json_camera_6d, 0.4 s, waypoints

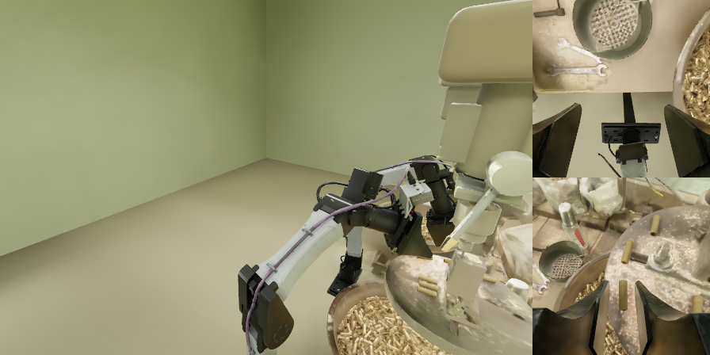R 365 160 560, 95 29 -13, -23 37 -90, 26. L 585 198 822, 38 92 4, -58 28 -76, 87. Camera 799, 0 -93 -36
{"right": {"position": [0.365, 0.160, 0.560], "rotation": [0.210, -0.883, -0.421, -0.234, 0.372, -0.898], "gripper": 0.026}, "left": {"position": [0.585, 0.198, 0.822], "rotation": [0.718, -0.265, -0.643, -0.582, 0.276, -0.764], "gripper": 0.087}}

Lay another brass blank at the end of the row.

{"right": {"position": [0.364, 0.169, 0.563], "rotation": [0.235, -0.885, -0.402, -0.231, 0.350, -0.908], "gripper": 0.021}, "left": {"position": [0.585, 0.198, 0.822], "rotation": [0.718, -0.265, -0.643, -0.583, 0.276, -0.764], "gripper": 0.087}}
